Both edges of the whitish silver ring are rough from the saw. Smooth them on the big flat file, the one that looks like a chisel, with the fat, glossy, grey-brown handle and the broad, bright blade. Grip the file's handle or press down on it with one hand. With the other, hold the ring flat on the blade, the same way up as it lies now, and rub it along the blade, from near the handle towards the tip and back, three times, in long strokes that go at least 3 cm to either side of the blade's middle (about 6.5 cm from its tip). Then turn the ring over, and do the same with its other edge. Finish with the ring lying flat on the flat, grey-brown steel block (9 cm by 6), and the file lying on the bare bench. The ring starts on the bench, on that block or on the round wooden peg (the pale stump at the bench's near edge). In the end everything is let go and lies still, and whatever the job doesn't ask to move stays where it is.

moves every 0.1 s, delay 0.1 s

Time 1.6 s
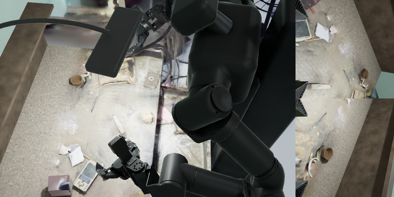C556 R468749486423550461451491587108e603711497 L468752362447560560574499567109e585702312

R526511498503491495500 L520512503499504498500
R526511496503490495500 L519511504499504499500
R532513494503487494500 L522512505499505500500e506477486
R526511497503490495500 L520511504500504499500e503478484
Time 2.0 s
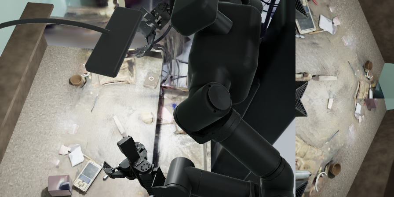C556 R480753483434557451436492577108e608704501 L475756364450560562578500562109e588695308

R526511497503491495500 L521512504500505498500
R532512494503488495500 L523512505499505499500
R526511496502490495500 L520511504499504499500
R525511497502490495500 L519510504500504499500
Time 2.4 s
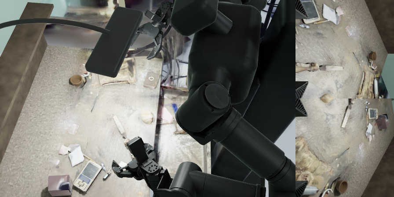C556 R490757481445563444426495567108e610698504 L483760366455561565582500557109e589688305

R526510496503489495500 L518510504500504500500e500486490
R526511496503491495500 L519510504499504499500e499486489
R515506498502495497500 L513507502
R512505498501495498500 L510505502500502500500
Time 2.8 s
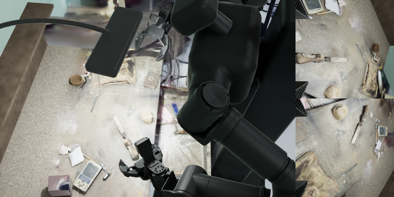C556 R499761479456567440418497557108e611694507 L489763367458562567585500553109e590685303

R513504498501494498500 L509505502
R514506498501495498500 L510506501500502499500
R511505499501496498500 L508505501
R509504499501497498500 L507504501
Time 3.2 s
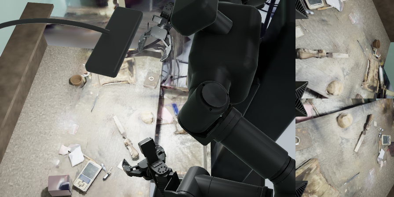C556 R503762478462568438414498551108e612693508 L492764368460561568586500551109e590683302

R507503500501497499500 L506503501499501500500
R506502499501497499500 L505503500e498496495
R506503500 L504503500500501500500e497496495
R506503499501498499500 L505503501
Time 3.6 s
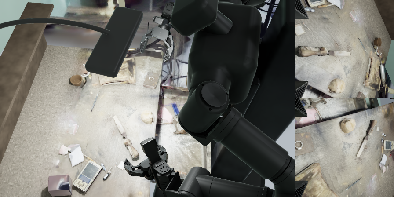C556 R506763478465570438412499548108e612692508 L493765369460561568587501550109e590682302

R506502498501498499500 L505503501
R504501499 L504502500
L502501499
hold
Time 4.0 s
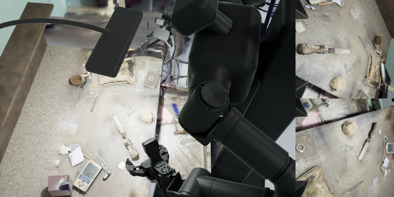C556 R507764477466570438412499547108e613691508 L495765369461561569587500549109e590682301

hold
hold
R500506498498507501460 L498507502500500500460
R500512496496514503460 L495514505501500500460
R502517494495518503460 L494517508501500501460
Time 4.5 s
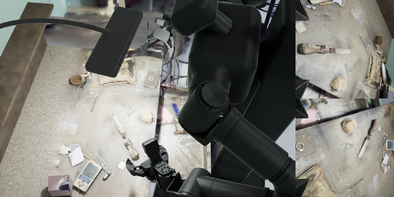C556 R507765477459568440416498555087e615692504 L494768370461561569587500550088e589684302

R502517493494519503460 L493516508501499501460
R502517493494519504466 L494516508502499501476
R503517494495519504475 L494516508502499501485
R504518494495519503487 L494516508501499501495
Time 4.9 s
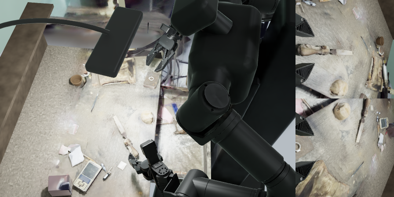C556 R506772475440562449434497575041e623696491 L492775372459560569586500551049e587690303

R503516495495517503500 L494514507
R503512496496511501500 L495510505
R502510498498505500500 L496507504
R500510499 L497505503501500501500
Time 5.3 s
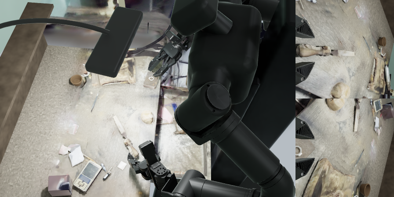C556 R507776474431558457447499585037e627699482 L490779374458559569586500551049e585694304

R500510499 L498505503
R500508500 L498505502
R500507500 L498503502
R499507500 L498503502
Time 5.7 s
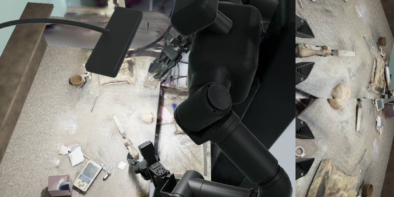C556 R507779474431558457447499585037e626700481 L490780375458558570586500551049e584696304

R499506500 L498503502501499500500
R500506500 L498503502
R500504500 L499502501
R500502500
